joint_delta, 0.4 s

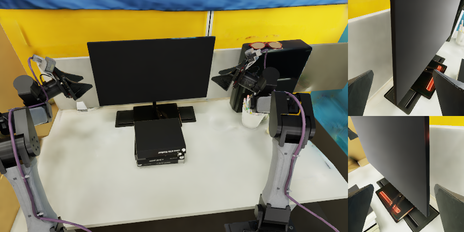R joints -13 117 75 68 -61 36, 521 -265 277, 61 76 21, 79 -58 -22, 87. L joints 14 121 84 61 67 -28, 538 275 276, 56 -81 16, -83 -55 9, 86. Camera -222 6 772, 72 -8 -69, -12 -99 0

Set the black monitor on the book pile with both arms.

R495575593536474499500 L500500500500500500501
